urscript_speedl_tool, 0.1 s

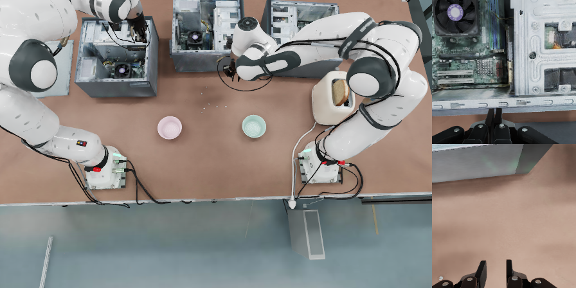R 108 1018 606, -2 100 -1, 100 1 -4, 26. L -327 935 756, -1 100 2, 1 -2 100, 5. Camera 1144, 1 97 26, 100 -1 0

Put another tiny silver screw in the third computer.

speedl(in_tool([-0.109, -0.056, 0.085, 0.02, -0.03, -0.01]), a=5) # right
rq_move(180) # right
speedl(in_tool([0.054, 0.066, -0.004, 0.00, 0.00, 0.00]), a=5) # left
rq_move(255) # left
